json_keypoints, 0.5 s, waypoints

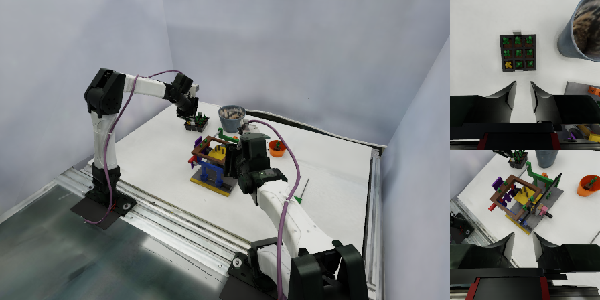R 208 -100 172, 64 65 -41, 63 -75 -21, 44. L 486 263 100, 68 10 -72, 16 -99 3, 34. Camera -290 -340 692, 68 37 -63, 47 -88 -1
{"right": {"points": [131.6, -177.8, 222.1, 188.2, -76.0, 179.1, 228.0, -123.8, 165.6]}, "left": {"points": [403.5, 251.5, 187.1, 490.0, 236.3, 101.0, 481.1, 289.5, 99.6]}}

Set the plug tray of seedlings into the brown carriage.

{"right": {"points": [131.4, -177.6, 222.2, 187.9, -75.6, 179.3, 228.1, -123.9, 165.6]}, "left": {"points": [407.6, 256.1, 184.7, 496.2, 246.7, 99.8, 485.0, 299.5, 99.6]}}
